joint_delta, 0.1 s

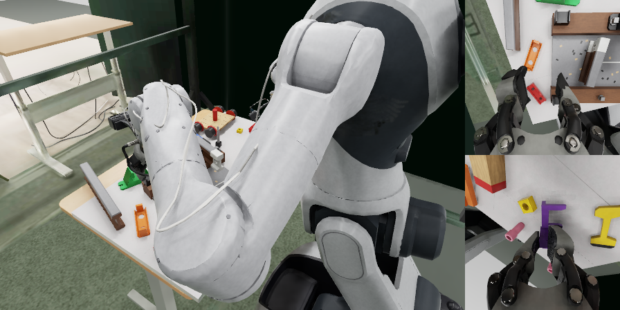R joints 5 -32 -45 -93 16 -10 44, 279 -269 41, -22 35 -91, 47 -78 -41, 12. L joints 81 -29 -76 -125 32 22 -65, 391 286 216, 48 -12 -87, -26 -97 0, 39. Camera -114 660 698, 44 -67 -60, -83 -55 0

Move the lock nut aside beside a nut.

R501454521550535490519488 L500500500500500500500501
